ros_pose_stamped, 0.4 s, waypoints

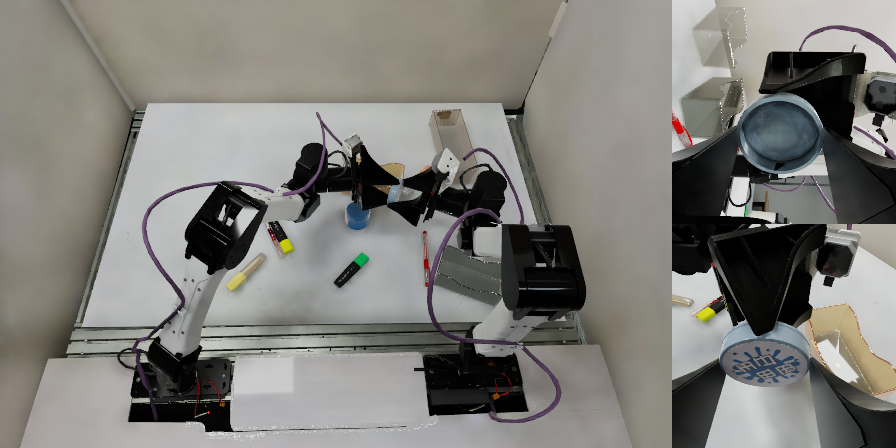R 359 -165 167, 44 90 -2, 90 -44 -2, 66. L 370 -150 167, 5 -100 -1, 3 0 100, 66. Camera -179 -1 951, 51 -2 -86, -3 -100 1
right_pose: {position: {x: 0.3586, y: -0.1649, z: 0.1675}, orientation: {x: -0.611, y: -0.370, z: -0.590, w: 0.377}}
right_gripper: {position: 0.0662}
left_pose: {position: {x: 0.3699, y: -0.1499, z: 0.1674}, orientation: {x: 0.708, y: 0.028, z: 0.010, w: 0.705}}
left_gripper: {position: 0.0663}

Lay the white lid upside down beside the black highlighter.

right_gripper: {position: 0.0251}
left_gripper: {position: 0.0259}
